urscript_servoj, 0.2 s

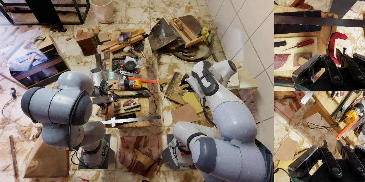R joints -15 -40 -1 -162 32 121 11, 339 -295 251, 17 44 -88, 65 62 44, 30. L joints 16 -10 -26 -163 -13 136 -8, 265 249 66, -33 -4 -94, -17 99 2, 22. Camera -164 11 1118, 48 0 -88, 0 -100 0
servoj([-0.2671, -0.7039, -0.0111, -2.8303, 0.5630, 2.1092, 0.1894]) # right
rq_move(168) # right
servoj([0.2743, -0.1727, -0.4551, -2.8492, -0.2345, 2.3671, -0.1352]) # left
rq_move(191) # left

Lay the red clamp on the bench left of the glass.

servoj([0.2123, -0.2290, -0.4767, -2.9159, -0.2812, 2.4279, -0.0731]) # left
rq_move(255) # left
